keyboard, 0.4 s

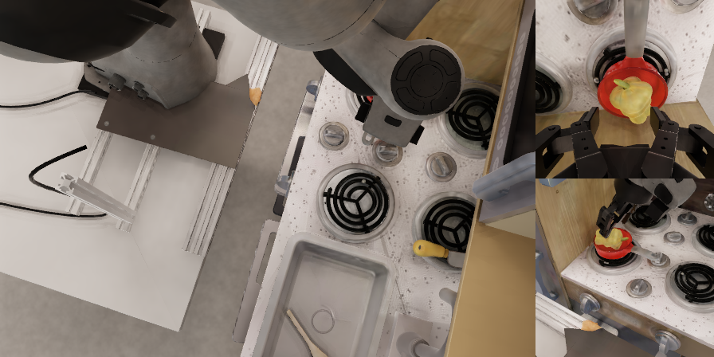R 216 758 337, 18 89 41, -91 0 41, 57. Camera 909, 0 98 22, 100 0 0

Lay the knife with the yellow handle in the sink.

> d10 f3 s95 k1 e26 j1
